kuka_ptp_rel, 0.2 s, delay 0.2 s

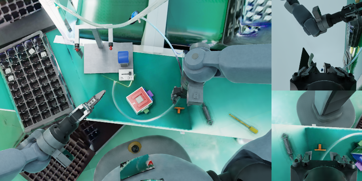R joints -142 -26 78 121 -8 13 -58, 235 -226 70, -22 11 -97, 41 91 1, 49. L joints 152 35 -57 -113 33 15 -69, 330 30 273, 38 -90 22, 19 -15 -97, 21. Camera 154 -17 1129, 17 -6 -98, -33 -94 0

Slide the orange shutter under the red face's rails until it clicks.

R: PTP_REL {A1 -1.57, A2 -0.85, A3 -0.31, A4 -0.73, A5 -1.06, A6 -0.72, A7 1.48}
R: GRIP(49.6)
L: GRIP(20.2)
